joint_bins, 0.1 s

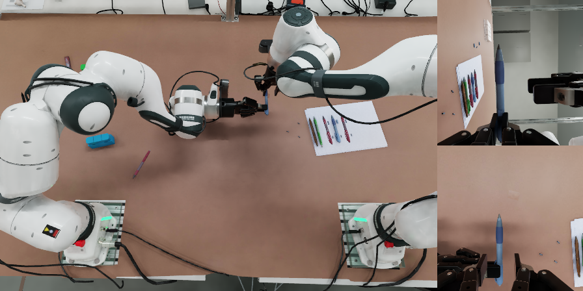R joints 16 15 26 -113 -9 127 47, 452 -135 194, 0 0 -100, -1 -100 0, 40. L joints -22 48 -23 -106 -120 120 76, 413 -119 143, -1 -100 1, -2 1 100, 10. Camera -38 56 1038, 32 0 -95, 0 -100 0

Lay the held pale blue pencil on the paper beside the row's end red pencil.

128 128 128 128 128 128 128 115 128 128 128 128 128 128 128 0
